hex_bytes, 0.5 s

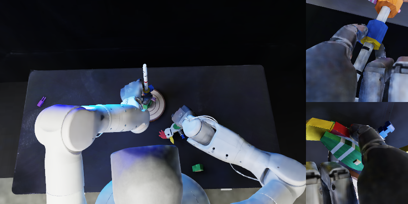R 126 1179 352, 23 97 11, 42 0 -91, 34, tips -48 -73 202, -47 -118 202, -26 -75 100, -5 -78 94, 13 -85 83. L -35 1052 459, 36 87 33, -63 -3 78, 24, tips -42 80 195, -43 115 197, -25 76 99, -4 79 94, 15 84 84. Camera 1231, -1 93 36, 100 1 0

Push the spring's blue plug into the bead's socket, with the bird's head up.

8277F1769850775835FFF800800800800800800800800800800800800800800800800800800800800800FFF800800800800800800800800800800800800800800800
